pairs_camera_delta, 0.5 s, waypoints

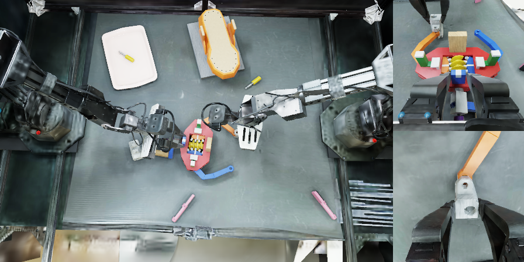R 151 5 923, -1 27 96, 14 -95 27, 28. L -43 28 899, 85 28 45, -17 95 -28, 21. Camera 937, 1 -28 -96

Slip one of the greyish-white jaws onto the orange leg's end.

R: position x=-11 y=-2 z=-1 rotation rx=+0.1 ry=-0.1 rz=+0.5 grip=-28 | L: grip=-21
